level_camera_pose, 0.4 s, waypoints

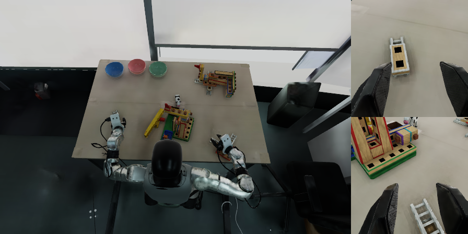R 245 1018 421, -52 37 77, 83 -1 56, 41. L -321 1042 551, -20 47 86, 97 -3 24, 52. Camera 1139, 2 88 48, 100 -2 0
R561754355448537577583499556041 L420761388480547586597497524052

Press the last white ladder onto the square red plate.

R558753356449531580584500554043 L415766392470549582594500535053
